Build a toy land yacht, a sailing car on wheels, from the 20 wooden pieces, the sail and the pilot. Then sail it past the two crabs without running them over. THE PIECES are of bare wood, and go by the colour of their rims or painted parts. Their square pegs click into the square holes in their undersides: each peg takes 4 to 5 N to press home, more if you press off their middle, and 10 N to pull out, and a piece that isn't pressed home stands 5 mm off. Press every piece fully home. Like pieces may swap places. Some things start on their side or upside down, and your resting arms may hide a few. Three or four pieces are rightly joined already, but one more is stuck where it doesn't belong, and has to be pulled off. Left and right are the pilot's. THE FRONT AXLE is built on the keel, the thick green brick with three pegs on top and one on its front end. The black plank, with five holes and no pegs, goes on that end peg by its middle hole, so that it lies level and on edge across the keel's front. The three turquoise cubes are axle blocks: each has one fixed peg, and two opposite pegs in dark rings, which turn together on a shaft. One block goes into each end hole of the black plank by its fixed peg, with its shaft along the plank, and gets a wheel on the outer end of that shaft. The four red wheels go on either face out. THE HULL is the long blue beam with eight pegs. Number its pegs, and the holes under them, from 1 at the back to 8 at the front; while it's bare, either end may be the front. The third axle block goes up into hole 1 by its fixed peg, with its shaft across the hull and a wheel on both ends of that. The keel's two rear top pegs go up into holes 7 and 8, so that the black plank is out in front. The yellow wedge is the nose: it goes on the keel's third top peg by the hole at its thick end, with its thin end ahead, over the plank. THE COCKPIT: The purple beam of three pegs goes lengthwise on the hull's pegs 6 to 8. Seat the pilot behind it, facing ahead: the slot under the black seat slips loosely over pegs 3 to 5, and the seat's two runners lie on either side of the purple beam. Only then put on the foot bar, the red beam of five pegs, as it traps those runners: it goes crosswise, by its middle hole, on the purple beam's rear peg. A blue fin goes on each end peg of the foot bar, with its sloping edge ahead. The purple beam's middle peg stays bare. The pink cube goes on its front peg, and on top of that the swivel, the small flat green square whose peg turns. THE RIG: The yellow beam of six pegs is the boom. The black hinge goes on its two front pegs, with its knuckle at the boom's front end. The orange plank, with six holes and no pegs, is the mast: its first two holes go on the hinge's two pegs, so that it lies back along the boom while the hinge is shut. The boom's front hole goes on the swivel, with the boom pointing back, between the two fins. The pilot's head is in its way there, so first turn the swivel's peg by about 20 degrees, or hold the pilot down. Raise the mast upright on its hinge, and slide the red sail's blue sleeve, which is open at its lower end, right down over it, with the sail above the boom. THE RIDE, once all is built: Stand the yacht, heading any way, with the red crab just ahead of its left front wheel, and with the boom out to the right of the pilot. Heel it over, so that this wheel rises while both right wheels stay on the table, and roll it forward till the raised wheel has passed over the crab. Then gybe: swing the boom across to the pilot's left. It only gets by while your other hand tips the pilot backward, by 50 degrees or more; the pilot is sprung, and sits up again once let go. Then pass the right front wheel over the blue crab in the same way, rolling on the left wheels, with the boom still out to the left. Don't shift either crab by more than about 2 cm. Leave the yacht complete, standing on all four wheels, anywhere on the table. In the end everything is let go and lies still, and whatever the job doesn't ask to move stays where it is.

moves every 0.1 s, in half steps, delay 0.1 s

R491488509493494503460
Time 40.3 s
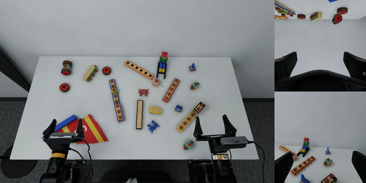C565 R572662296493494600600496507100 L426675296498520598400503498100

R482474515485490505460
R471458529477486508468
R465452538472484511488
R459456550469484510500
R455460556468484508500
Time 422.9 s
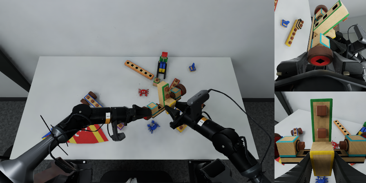C565 R531652306439544565578520560031 L507650298594532512533406490051

R500508496 L499504498
R500510496 L499504498
R498510496 L499504498
R498510495 L499504498
R498508495 L499504498
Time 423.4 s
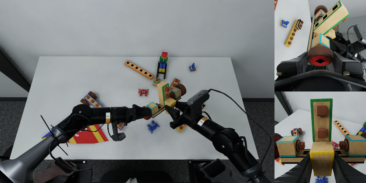C565 R531652306439544565578519560031 L508650298594532512533406490051

R500510496 L499504498
R500508496 L499504498
R500508496
R498510496
R498510496
R498510496
R498510496
R500508496
R498508496
R498510495
R498508495
R500508496
R500510496
R500508496
R498508496
R498508496
R500508496
R492502493496496502490 L504500509
R485494487497494503490 L511500519501496502490
R480494480495492504490 L511502524502494499490
R475494474494490505490 L509502529503492497490
R478496477494490505490 L507500525502490499490
R479496479495490502490 L505502524499488503490
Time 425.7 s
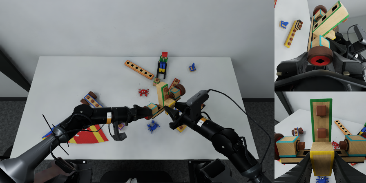C565 R531652306438544565577519560031 L508650299594531512532406488051

R479498479495490502490 L503504525494488505490
R478498477493490503490 L503502525493490508490
R478496477494490505490 L501500526495496504490
R478496477494490505490 L501502526496498502490
R478496477495490502490 L504502523499496498490
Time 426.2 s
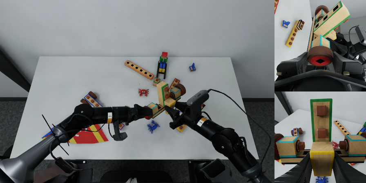C565 R531652306439545565578519560031 L509650299593533512535407490051

R478498477495490502490 L504502523501494497490
R484498483496492502490 L503502516499494498490
R488498488496494502490 L504504514497494499490
R492498493498496501490 L504504509497496499490
R496500495 L504502509
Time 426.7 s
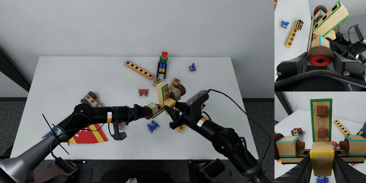C565 R531652306439545565578519560031 L509650299594533512534407488051

R497500499500498500490 L502502505497498499490
R501502502501500497490 L503502501
R501502502
hold
hold
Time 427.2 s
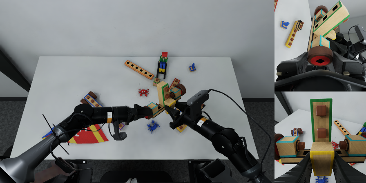C565 R531652306439545565578519560031 L509650299594532512534407488051

hold
hold
hold
hold
R501496502503500501490 L500502500498502501523
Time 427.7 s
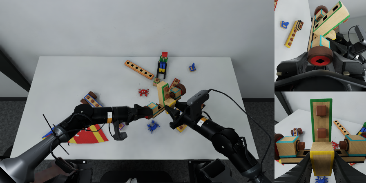C565 R531652306439545566578519560031 L509650299594532513533406489051

R502490505 L500502500498502501523
R502486508505502502490 L501500497500502500515
R503488507503504503490
R502496505 L499496498
R503498503 L500496496
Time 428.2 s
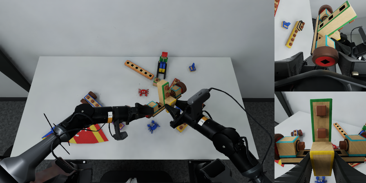C565 R531650307439543566578518560031 L509651300594533513534406491072

R502498504 L500496496
R502498504 L500496496
L500496496
L500496496
L500496496
L500496496
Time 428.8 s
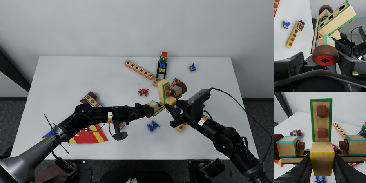C565 R531650307439543567578518560031 L509651300594533513534407490072

L500498496
L500498496
L500498496
L499498498
L499498498
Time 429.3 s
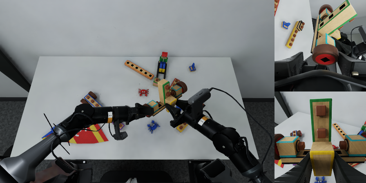C565 R531650307439542567578518559031 L509651300594533513534407490072

hold
hold
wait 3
R507516521505504491490 L472488497
R515530544510510482490 L446478496499498498500
R521536565519512474490 L441470511492488493500
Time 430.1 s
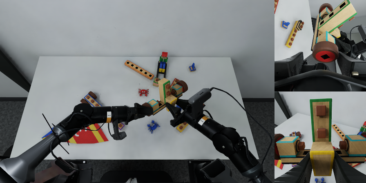C565 R532649309441541569580516558031 L507650300594532513534406489072

R521544576523512470490 L455468527485478487500
R515536557520506476490 L473474528486480489500
R503532556524500476490 L483474539483474486500
R496536559527496472490 L487470552480468480500
R479538556533486472490 L482466567478460477480
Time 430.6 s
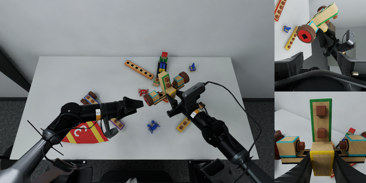C565 R534657321451539578584495555031 L499645304594528521528404500072

R465540544533478472490 L478464576478456475480
R446544522528468479490 L473466576475456474491
R435548508523460483490 L470468575475456474500
R431552488517456488490 L467472572475458474500
R430552472512456492490 L465474569475460474500
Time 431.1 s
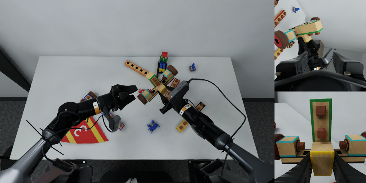C565 R525666328442531576569470565031 L495641317589518542510403520053

R451540474506468495490 L473480552480470480500
R456540467502468499490 L472484550480470480500
R452544458498466501490 L469484552480470480500
R463540462496470500490 L471488546484474483500
R463542453494468501490 L468488545480472480500
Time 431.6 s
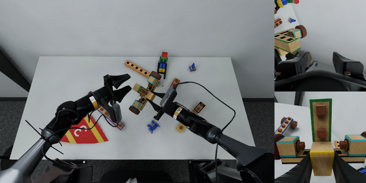C565 R514674322425529560550466580031 L489638326581513557492406533053

R462544445490466502490 L464490547479470479500
R471540452490472502490 L468492541480474480500
R473540446488472503490 L463492543479472479500
R474540439486470504490 L459494545476468476500
R478538437485470505490 L452496548474464472500
